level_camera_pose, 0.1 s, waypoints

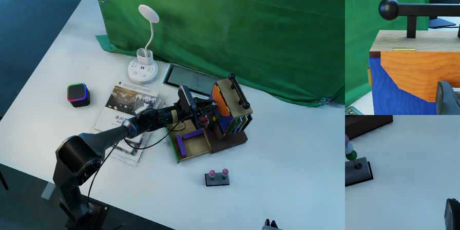R 292 858 34, 21 60 77, 97 0 -26, 12. L 132 790 402, 94 12 31, 31 -1 -95, 14. Camera 1020, 0 91 42, 100 0 0
R573714259521560577597500474012 L533698350594512531531499405014

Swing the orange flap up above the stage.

R573714259520560578596501474011 L532693350595507531531500405012
